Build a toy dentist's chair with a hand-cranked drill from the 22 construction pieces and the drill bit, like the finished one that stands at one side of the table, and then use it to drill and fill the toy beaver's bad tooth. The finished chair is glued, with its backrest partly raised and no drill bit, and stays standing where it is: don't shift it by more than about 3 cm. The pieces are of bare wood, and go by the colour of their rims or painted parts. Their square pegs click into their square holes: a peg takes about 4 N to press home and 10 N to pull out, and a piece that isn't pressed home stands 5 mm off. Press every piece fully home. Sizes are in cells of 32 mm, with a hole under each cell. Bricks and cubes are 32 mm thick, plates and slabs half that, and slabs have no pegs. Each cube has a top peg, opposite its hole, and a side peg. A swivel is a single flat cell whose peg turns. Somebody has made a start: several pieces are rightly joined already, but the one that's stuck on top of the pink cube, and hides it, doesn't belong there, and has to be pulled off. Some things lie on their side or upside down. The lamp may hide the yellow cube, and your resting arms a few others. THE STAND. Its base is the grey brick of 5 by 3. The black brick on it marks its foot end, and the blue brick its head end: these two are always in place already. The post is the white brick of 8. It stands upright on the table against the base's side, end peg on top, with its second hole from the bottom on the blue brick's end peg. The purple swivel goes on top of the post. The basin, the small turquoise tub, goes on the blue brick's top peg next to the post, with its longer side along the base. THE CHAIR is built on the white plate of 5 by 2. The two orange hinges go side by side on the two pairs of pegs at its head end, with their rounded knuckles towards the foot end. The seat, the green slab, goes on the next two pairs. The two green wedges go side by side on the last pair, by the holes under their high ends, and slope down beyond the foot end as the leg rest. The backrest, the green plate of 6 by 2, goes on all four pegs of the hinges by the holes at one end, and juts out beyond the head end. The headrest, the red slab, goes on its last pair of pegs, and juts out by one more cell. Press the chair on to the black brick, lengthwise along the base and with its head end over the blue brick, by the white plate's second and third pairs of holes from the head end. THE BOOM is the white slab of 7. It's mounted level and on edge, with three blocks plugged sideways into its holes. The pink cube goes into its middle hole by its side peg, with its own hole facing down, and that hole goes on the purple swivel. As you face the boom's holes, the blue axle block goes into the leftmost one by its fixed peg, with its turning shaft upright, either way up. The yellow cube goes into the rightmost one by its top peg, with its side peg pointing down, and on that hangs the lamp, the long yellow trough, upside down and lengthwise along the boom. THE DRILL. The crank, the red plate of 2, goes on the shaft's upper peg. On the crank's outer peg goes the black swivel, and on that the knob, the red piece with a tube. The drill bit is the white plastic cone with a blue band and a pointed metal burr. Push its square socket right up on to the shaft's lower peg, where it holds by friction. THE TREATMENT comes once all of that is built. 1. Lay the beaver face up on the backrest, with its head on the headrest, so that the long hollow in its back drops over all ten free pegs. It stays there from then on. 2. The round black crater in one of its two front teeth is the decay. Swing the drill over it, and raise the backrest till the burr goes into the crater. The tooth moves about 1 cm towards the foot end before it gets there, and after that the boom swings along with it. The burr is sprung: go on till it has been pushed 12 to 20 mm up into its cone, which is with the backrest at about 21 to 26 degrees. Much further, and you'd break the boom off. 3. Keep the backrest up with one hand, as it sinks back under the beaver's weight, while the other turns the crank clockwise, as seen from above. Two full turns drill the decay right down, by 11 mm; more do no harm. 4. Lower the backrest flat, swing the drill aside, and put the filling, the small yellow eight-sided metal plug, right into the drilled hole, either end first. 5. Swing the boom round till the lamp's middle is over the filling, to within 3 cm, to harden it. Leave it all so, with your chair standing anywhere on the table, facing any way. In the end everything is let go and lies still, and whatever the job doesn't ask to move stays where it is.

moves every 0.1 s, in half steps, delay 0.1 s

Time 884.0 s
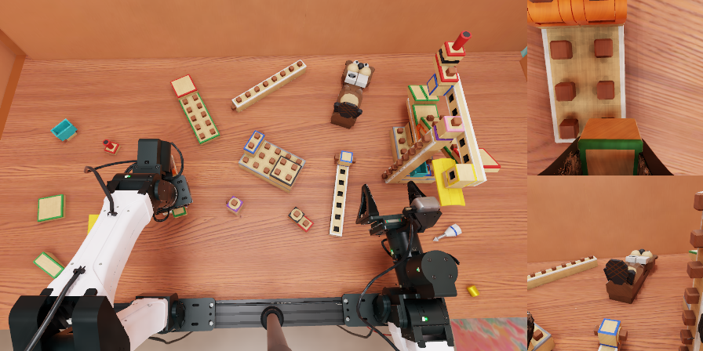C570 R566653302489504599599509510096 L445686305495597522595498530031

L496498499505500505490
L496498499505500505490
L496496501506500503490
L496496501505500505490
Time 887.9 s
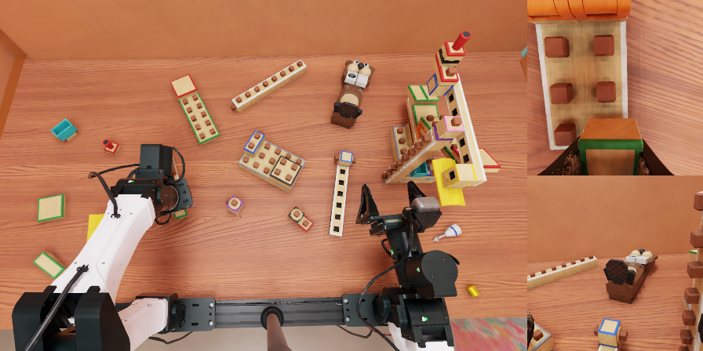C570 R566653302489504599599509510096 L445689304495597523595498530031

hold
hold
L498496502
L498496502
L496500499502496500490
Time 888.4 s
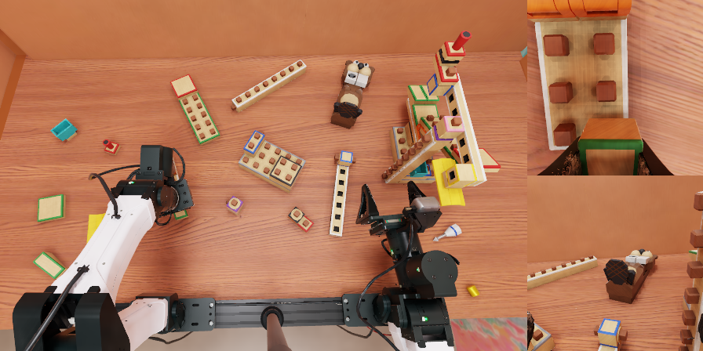C570 R566653302489504599599509510096 L445689304495597523595498530031

L494506499504496501490
L494504499
L494502499
L496498501
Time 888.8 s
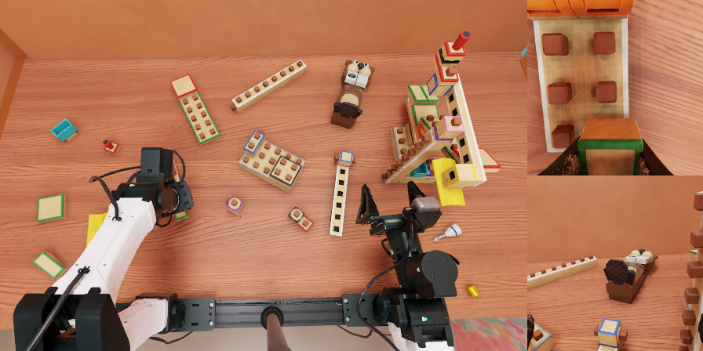C570 R566653302489504599599509510096 L445690304495597525595497531031

L496498501
L496498501
L496498501
L494498501
L496498501
L496498501
L496498501
L496498499
L496498499
L496498499
L496498501
L496498501
hold
L496500499
L496502501
L496504499502498502490
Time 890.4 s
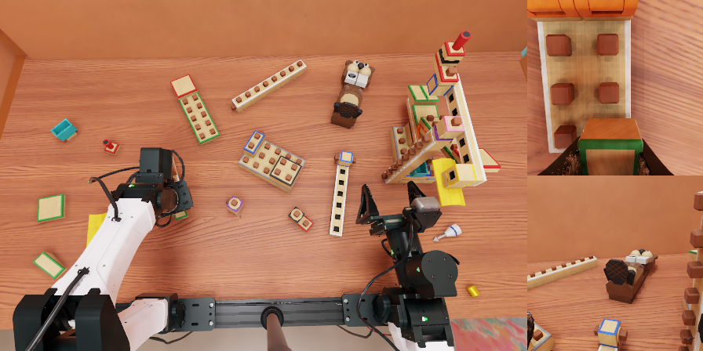C570 R566653302489504599599509510096 L445690304495597525595497532031

L498506498
L501504496
L502504498498504500490
L500506498500504502490
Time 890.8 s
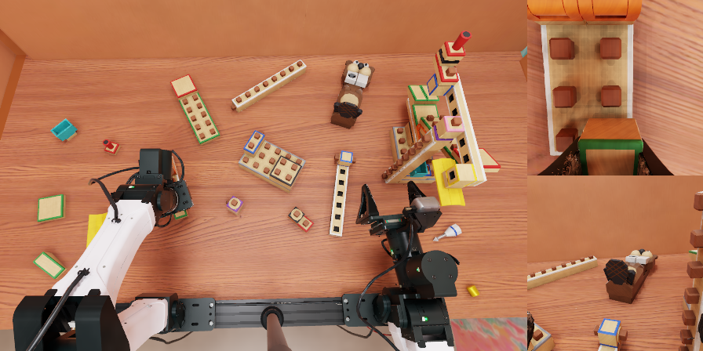C570 R566653302489504599599509510096 L445690304494596526594497533031

L500506500
L499506496498502502490
L497508493496498501490
L499508494
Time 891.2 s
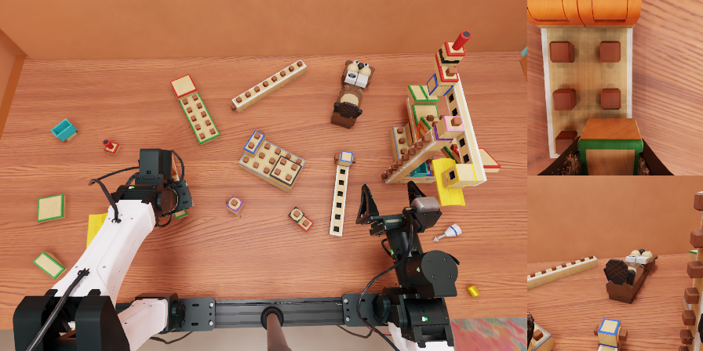C570 R566653302489504599599509510096 L444690305494596527594497533031

L501508494496502501490
L501508494
L501508494
L501508494
L501508494
L501508494
L501508494
L501508494
L501508494
L499498496
L499488496498500500490
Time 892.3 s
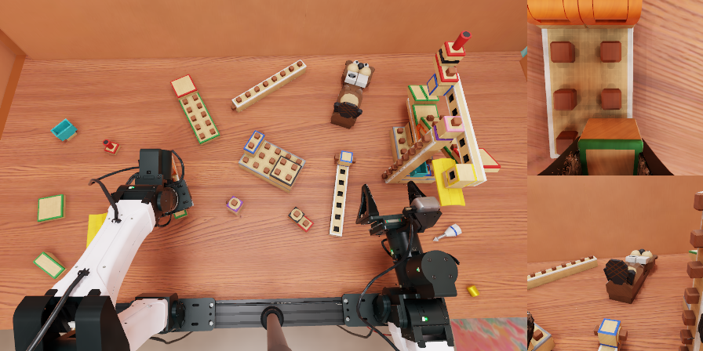C570 R566653302489504599599509510096 L444690305494596527594497533031

L498478500
L499466504
L499456514506500499490
L500446524512498500490
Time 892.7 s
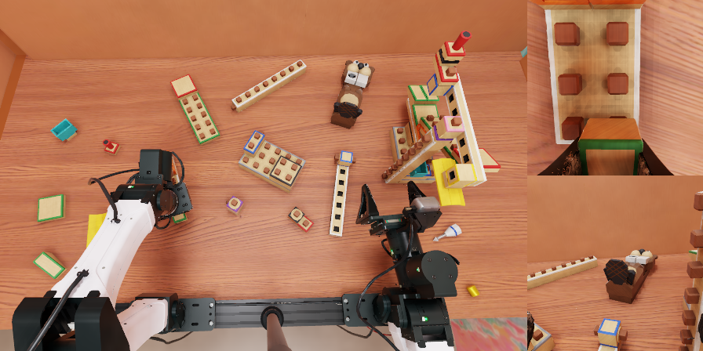C570 R566653302489504599599509510096 L444690302493597522595499532031

L498448530516498499490
L499450536518498499490
L500458535516498499490
L500460533516498499490
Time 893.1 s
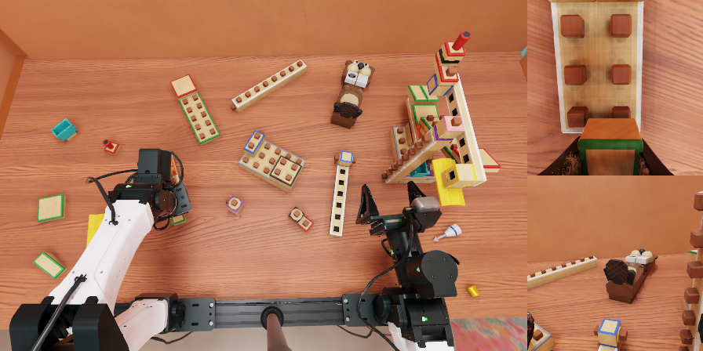C570 R566653302489504599599509510096 L444689301493598521595500532031

L500460533516498499490
L500460533516498499490
L500460533514498499490
L500460533516498499490
L500462533516498499490
L500462531514498499490
L500462531514498499490
L500462533516498499490
L500462533516498499490
L500462533516498499490
L500462531514498499490
L500462531514498499490
L499468526513498498490
L500474520510498500490
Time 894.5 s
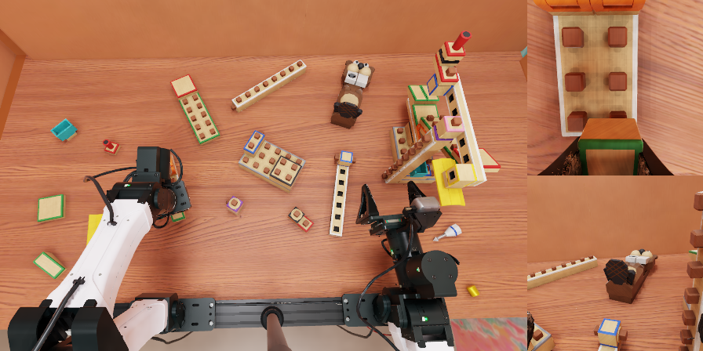C570 R566653302489504599599509510096 L444687302493597523595499532031

L500474520510498500490
L500474520510498500490
L500474520510498500490
L500474520510498500490
L500474520511498498490
L499480516508498500490
L500488508
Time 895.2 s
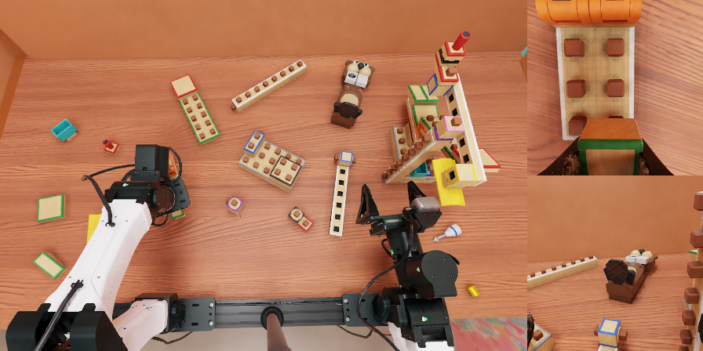C570 R566653302489504599599509510096 L444685304493596526595498532031

L501494506
L501494506
L502504498498500498490
L503512494494500497490
L504520489490500498490
L505524487490500498490
L505526487488502498490
L505526485489502496490
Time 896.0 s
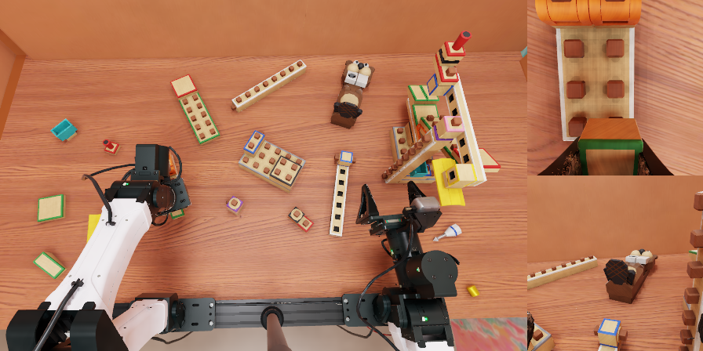C570 R566653302489504599599509510096 L444686304493597525595499532031

L506526489491502496490
L507524493494502497490
L506522499499502496490
L506520501501500496490
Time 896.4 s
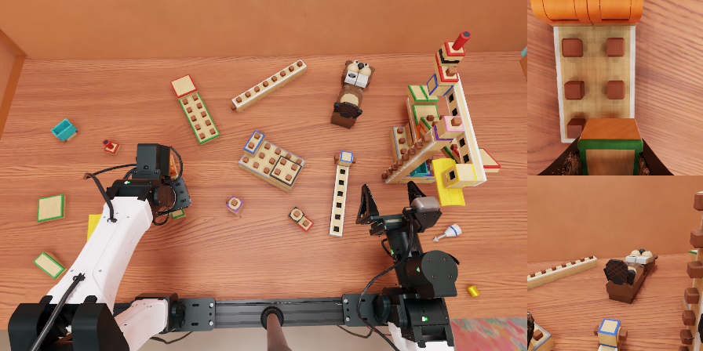C570 R566653302489504599599509510096 L444687304493597525595499532031

L505522493
L507524485493502497490
L507526483491502496490
L505526483491502496490
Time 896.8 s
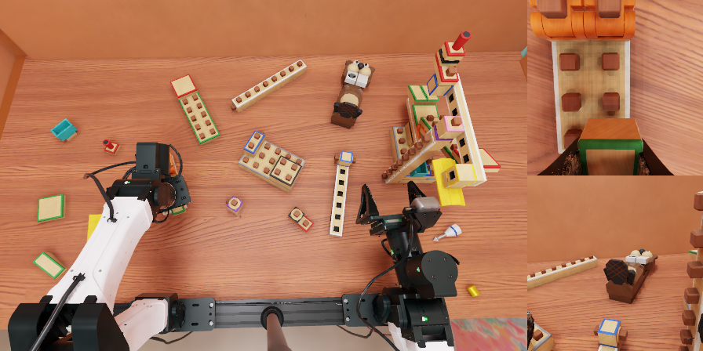C570 R566653302489504599599509510096 L444686306493596527595498532031

L505524483491502496490
L507524483491502496490
L507524483493502497490
L507524483493502497490
L505524483491502496490
L505524483493502497490
L505524483493502497490
L507524483493502497490
L507524483491502496490
L505524483491502496490
L505524483493502497490
L507524483493502497490
L507524483493502497490
L505524483491502496490
L505524483491502496490
L507524483493502497490
L507524483493502497490
L505524483491502496490
L505524483491502496490
L507522483493502497490
L507522483493502497490
L508528479493502497490
L509532475493502497490
L509534473491500496490
L509528475493500497490
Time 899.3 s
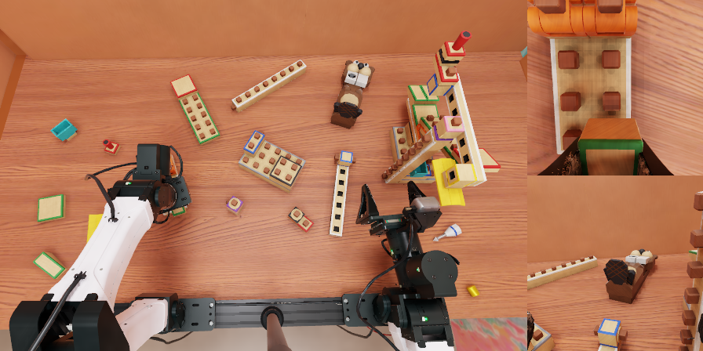C570 R566653302489504599599509510096 L444687306493596527595498532031

L508524481493500497490
L507516487493500497490
L504508491494500497490
L503508493494502497490
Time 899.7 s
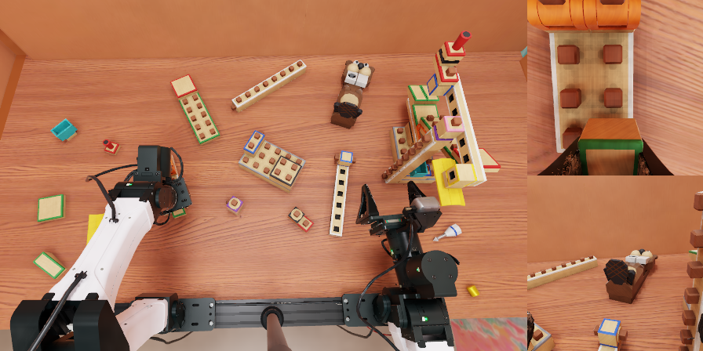C570 R566653302489504599599509510096 L444688305493596526595498532031

L503508494494502497490
L505508495
L507508497
L507508497
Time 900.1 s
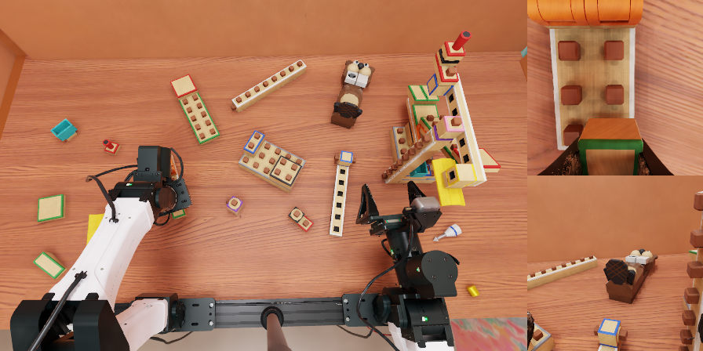C570 R566653302489504599599509510096 L444688304493596525595499532031

L507508497
L507508497
L505508497
L505508497
L505506497
L505506497
L504506499
L504506499
L504504499
L504504499
L504504499
L504504499
L504504499
L504504499
L504504499
L504504499
L504504499
L504502501
L504502501
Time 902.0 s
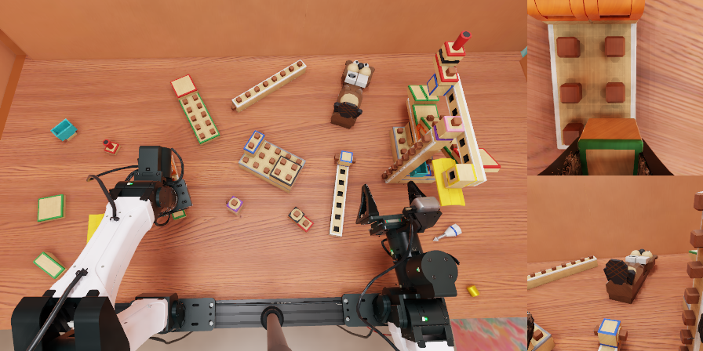C570 R566653302489504599599509510096 L444689304493597524595499532031

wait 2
L504504501
L506508501501502496490
L504508501
L504506501
L503508496
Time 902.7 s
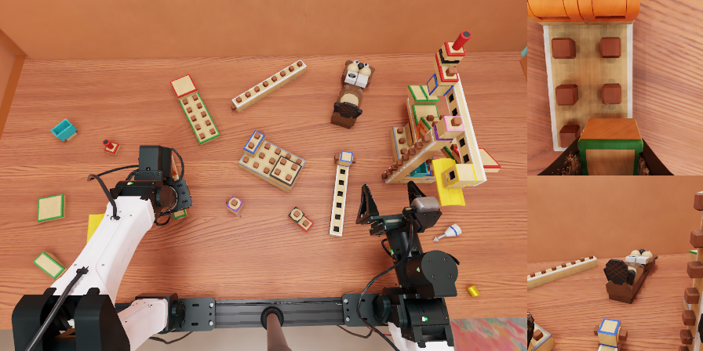C570 R566653302489504599599509510096 L445689304494597524595498532031

L501506496
L501506496
L501506496
L500506498
L500506498
L501506496
L500506498
L500506498
L500506498
L500506498
L500506498
L499506496
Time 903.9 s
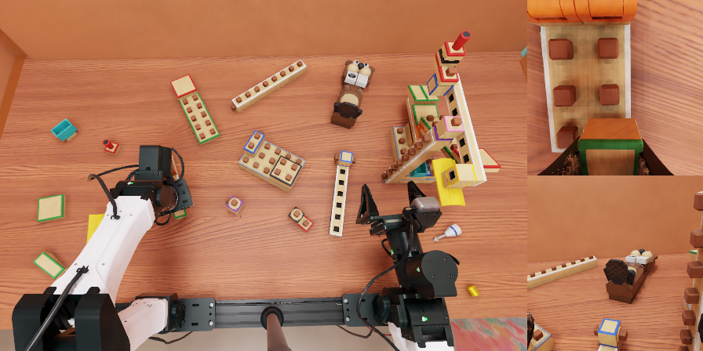C570 R566653302489504599599509510096 L445689305494597524595498531031

L499506494
L499506494
L499506494
L499506494
L499506494
L499506494
L499506494
L499506494
L499506494
L500506492
L499504494
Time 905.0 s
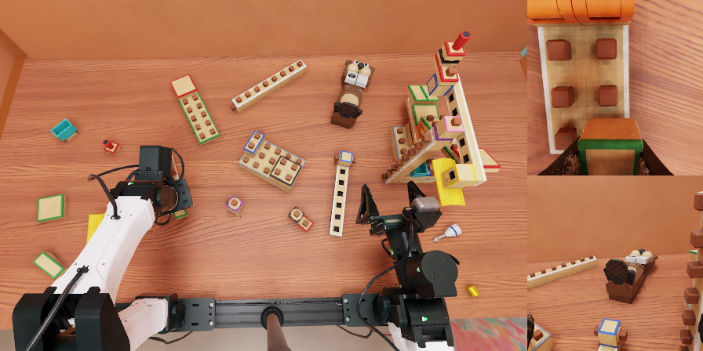C570 R566653302489504599599509510096 L445690305495597525595497531031

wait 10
L500502500
L500504502502498500490
L498504502
L498504500500496500490
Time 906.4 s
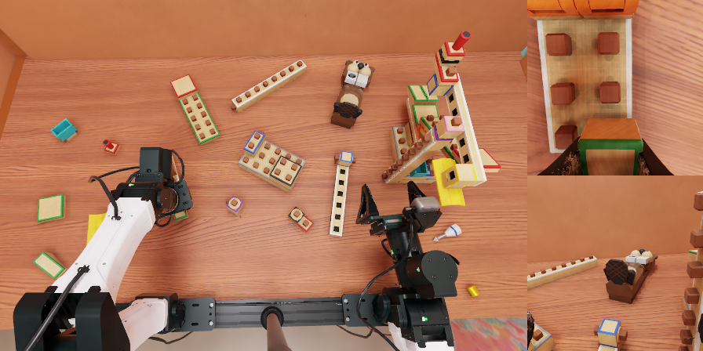C570 R566653302489504599599509510096 L445691304495597524595497531031

L500502500502500498490
L502502502502502498490
L501500504
L499498506502502502490
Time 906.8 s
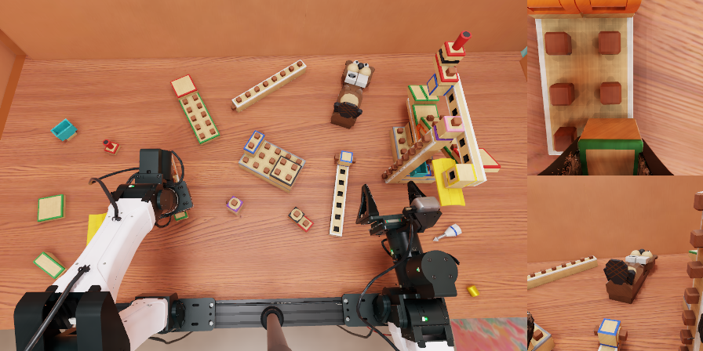C570 R566653302489504599599509510096 L445691304495597524595497532031

L497500504502500502490
L498500502502496502490
L498500502500498502490
L500500502
hold
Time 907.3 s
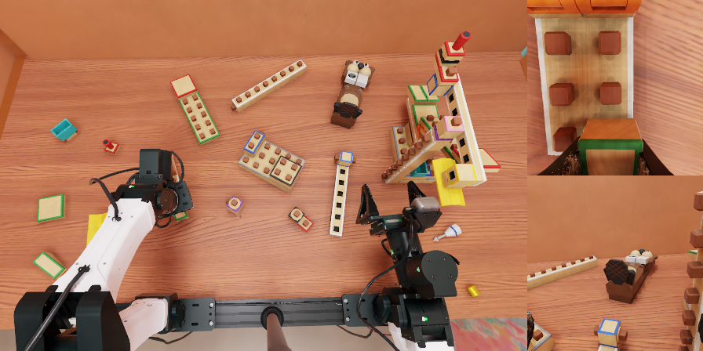C570 R566653302489504599599509510096 L445692304495597525595497532031

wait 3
L501506496498500502490
L500514490496500501490
L499520484494500501490
L500526478489500502490
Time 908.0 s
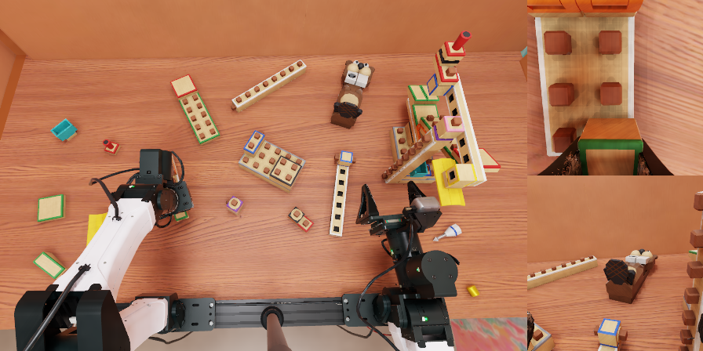C570 R566653302489504599599509510096 L445692304495597524595496532031

L501532472487500502490
L500538467486500501490
L499542461483502503490
L500546455479502502490
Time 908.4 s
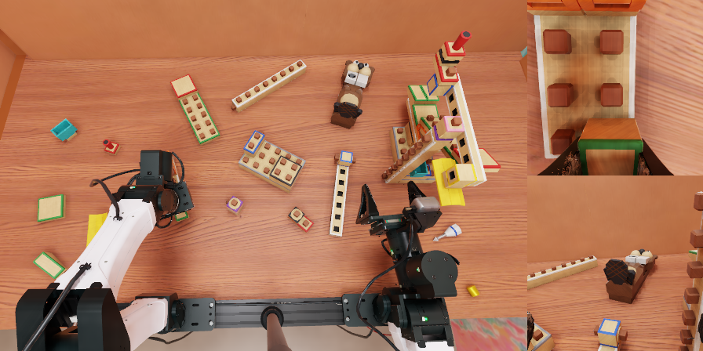C570 R566653302489504599599509510096 L445693304495597525594496533031

L500548455479502502490
L500546457476502500490
L500542459474502495490
L500542459480502496490
L500542459489502496490
L500544455489502502490
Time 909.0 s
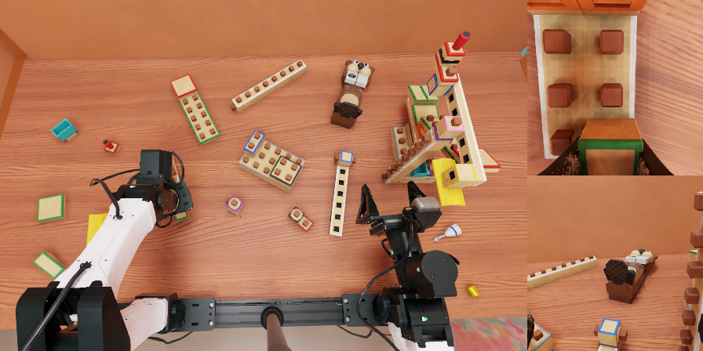C570 R566653302489504599599509510096 L445693304495597525594496533031

L501546453488504508490
L502544456480504510490
L502542458473502511490
L501542462469502504490
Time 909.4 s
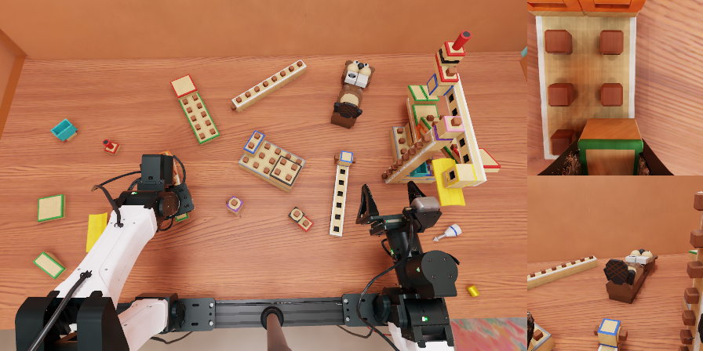C570 R566653302489504599599509510096 L445693304493596528594497533031

L500540465468502498490
L501536464476502496490
L501536462487502495490
L500538459486502497490
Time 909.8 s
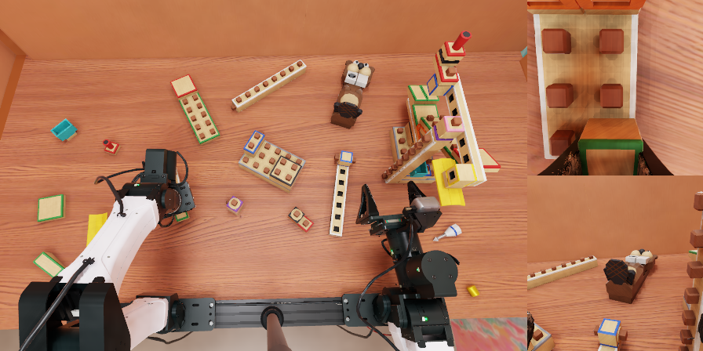C570 R566653302489504599599509510096 L445693304492597523594500533031

L500542455482502497490
L500542455482502497490
L500542455482502497490
L500542455480502496490
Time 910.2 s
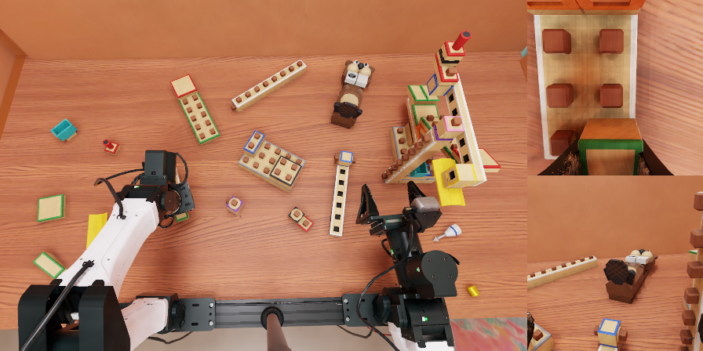C570 R566653302489504599599509510096 L445693304492597524594499533031

L500542455480502496490
L500542457480502496490
L500542455480502496490
L500530467486502497490
L498518479490502498490
L498508489496502499490
L498496502502500500490
L498496500
L498496500
L498496500500500500514
L498496500500500500509
L498496502502500500507
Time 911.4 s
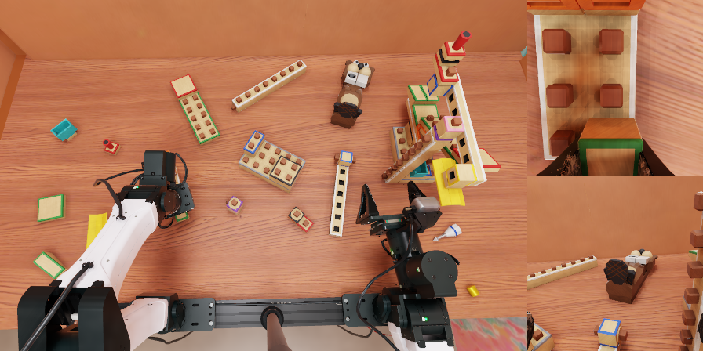C570 R566653302489504599599509510096 L445693304493597524594499533036

L498496502
L498496500
hold
hold
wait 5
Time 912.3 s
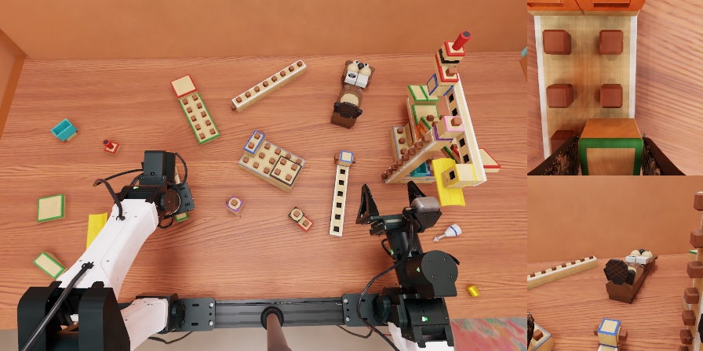C570 R566653302489504599599509510096 L445693304493597525594499533040

hold
hold
hold
L500492498
L501484496
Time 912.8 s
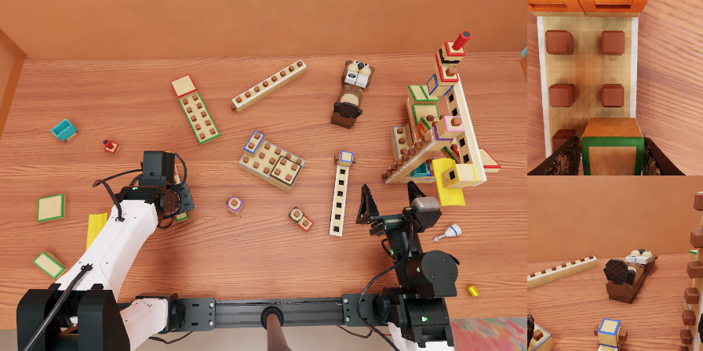C570 R566653302489504599599509510096 L445693304493597525594499533040

L500464492500502500500
L497446493500504500500
L475436501501512504540
L453430512502520509540
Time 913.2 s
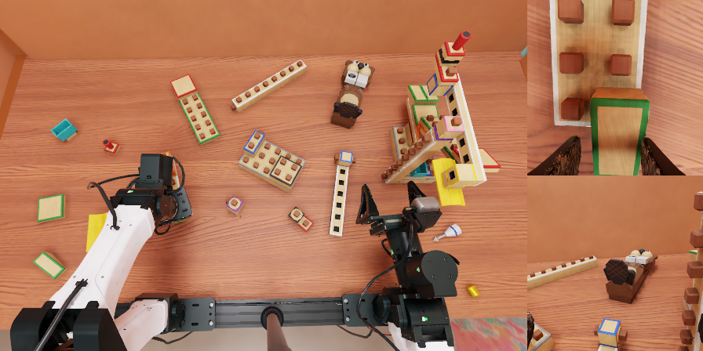C570 R566653302489504599599509510096 L444689298492598520594501533050

L435440508500530512523
L428448503498538512500
L442460505498538510500
L443460500496542509500
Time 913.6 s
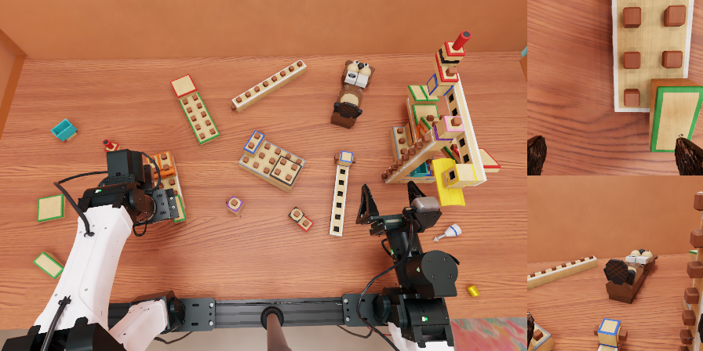C570 R566653302489504599599509510096 L433683295490598515597506525083

L440458493494544509500
L444460496497540507500
L442460493497542507500
L440458485495544505500
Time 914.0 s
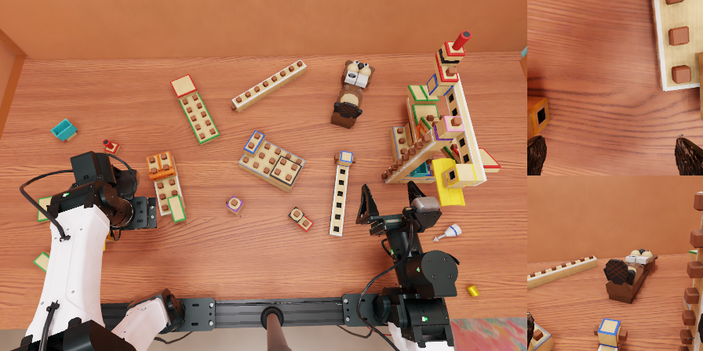C570 R566653302489504599599509510096 L423680289489599510599510510083

L447462490497540506500
L442466495497544504500
L434468492495546503500
L440474497496540501500
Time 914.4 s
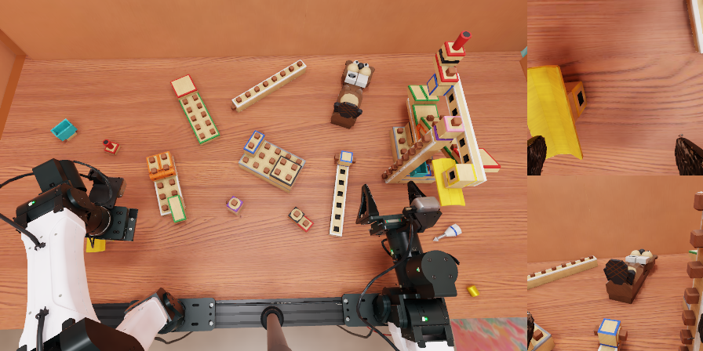C570 R566653302489504599599509510096 L414676283489599506599512494083

L436482502494542501500
L428488503494542499500
L422490504494540497500
L421494497496540497500
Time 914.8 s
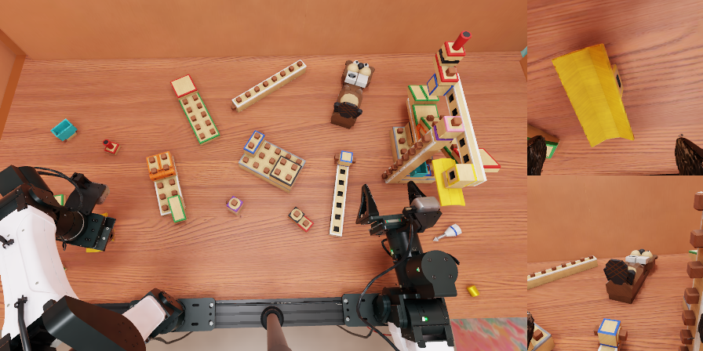C570 R566653302489504599599509510096 L403675280490599502597510479083

L420496495497542495500
L420500493497540495500
L419502489499540496500
L420504483499540494500
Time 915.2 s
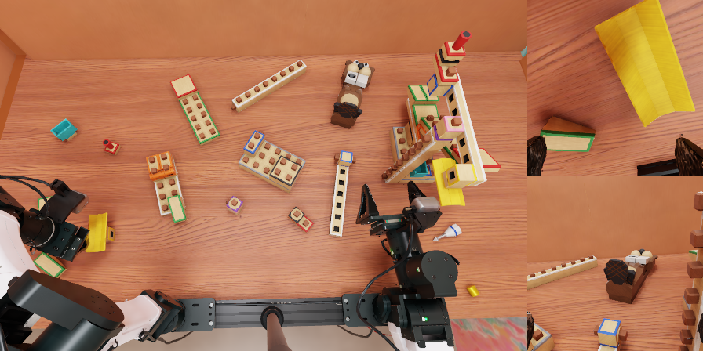C570 R566653302489504599599509510096 L390676276493600499593507464083

L424504482501538494500
L428508480501536494500
L437508480503534496500
L444508483503530496500
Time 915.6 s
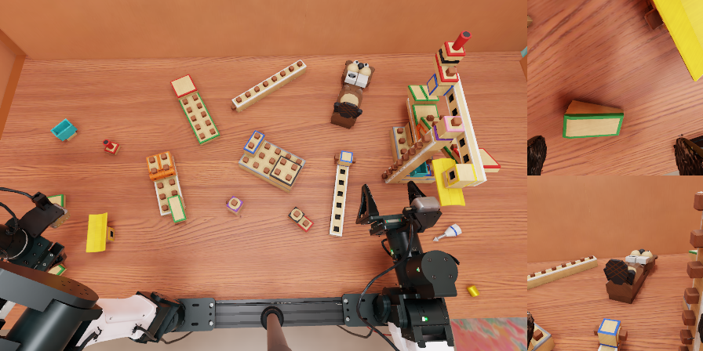C570 R566653302489504599599509510096 L378678269496600498588503452083

L454506487503526496500
L458506494505522497500
L466506496505520497500
L471504501505516497500
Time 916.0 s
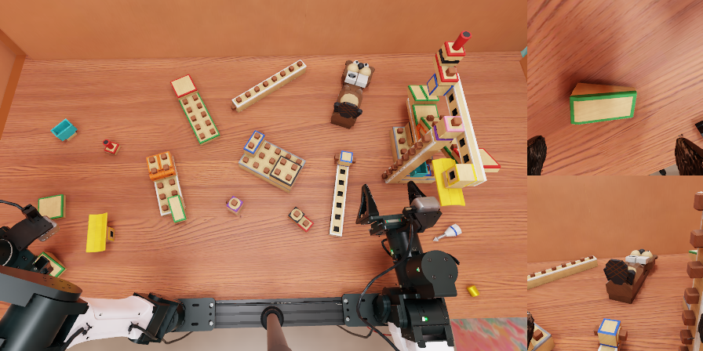C570 R566653302489504599599509510096 L372679265498600497582500443083

L477508506504512499500
L478510508504510499500
L480514508504506499500
L482514509504506499500
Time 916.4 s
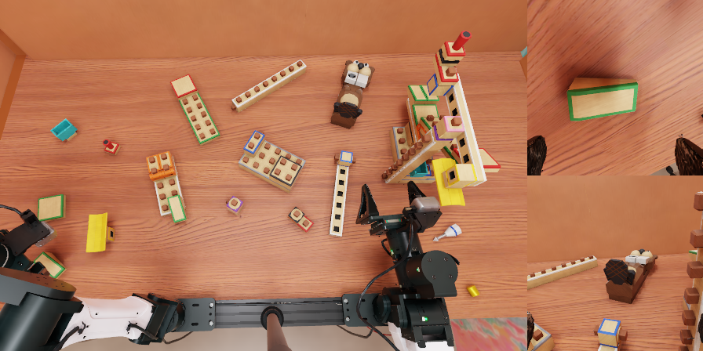C570 R566653302489504599599509510096 L371681263499600497579499439083

L484516511506504499500
L488518512504504499500
L492516511
L496516509503502494500
